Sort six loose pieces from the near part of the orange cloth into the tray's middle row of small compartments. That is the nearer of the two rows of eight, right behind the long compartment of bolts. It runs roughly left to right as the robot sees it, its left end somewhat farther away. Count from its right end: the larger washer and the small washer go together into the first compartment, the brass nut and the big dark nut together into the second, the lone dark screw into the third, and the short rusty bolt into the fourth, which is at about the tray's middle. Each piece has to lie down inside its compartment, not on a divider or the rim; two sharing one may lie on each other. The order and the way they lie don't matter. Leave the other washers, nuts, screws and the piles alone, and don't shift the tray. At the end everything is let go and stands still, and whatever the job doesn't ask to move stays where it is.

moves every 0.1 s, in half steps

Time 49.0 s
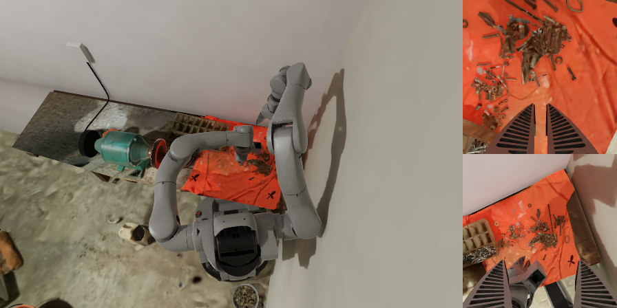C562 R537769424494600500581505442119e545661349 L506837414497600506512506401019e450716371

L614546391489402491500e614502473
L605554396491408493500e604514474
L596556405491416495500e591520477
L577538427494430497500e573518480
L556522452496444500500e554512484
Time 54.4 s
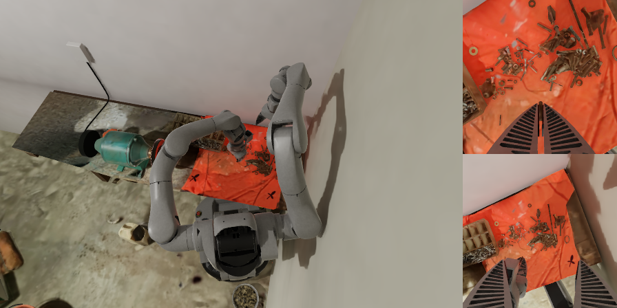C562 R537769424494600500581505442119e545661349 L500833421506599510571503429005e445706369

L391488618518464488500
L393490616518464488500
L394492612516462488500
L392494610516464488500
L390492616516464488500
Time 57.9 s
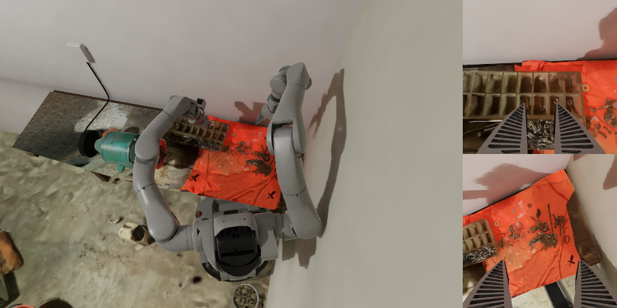C562 R537769424494600500581505442119e545661349 L454821468510593536596500473048e419712368

hold
hold
hold
hold
hold
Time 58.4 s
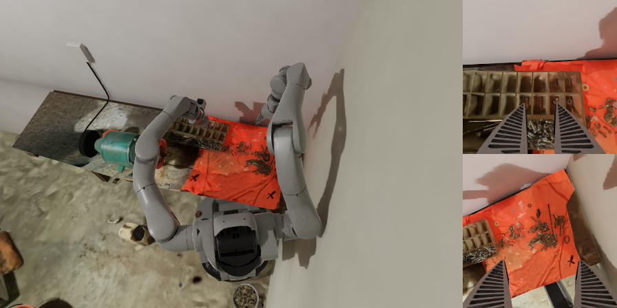C562 R537769424494600500581505442119e545661349 L454821468510593536596500473048e419712368

hold
hold
hold
hold
hold
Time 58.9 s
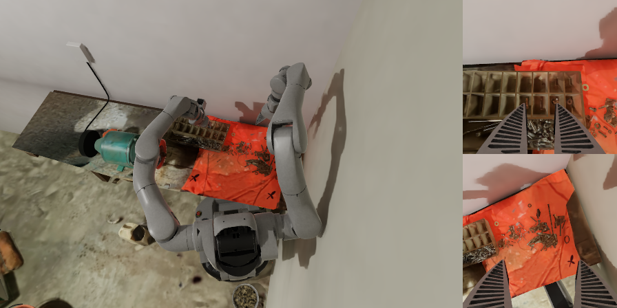C562 R537769424494600500581505442119e545661349 L454821468510593536596500473048e419712368

hold
hold
hold
hold
hold
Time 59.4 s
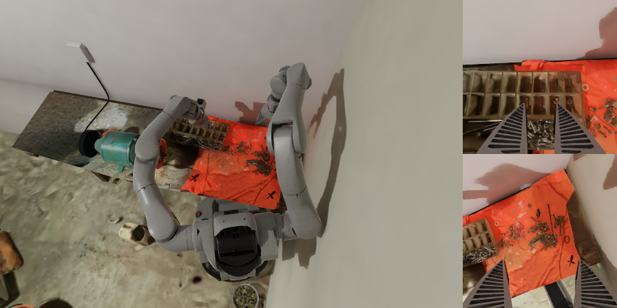C562 R537769424494600500581505442119e545661349 L454821468510593536596500473048e419712368

done
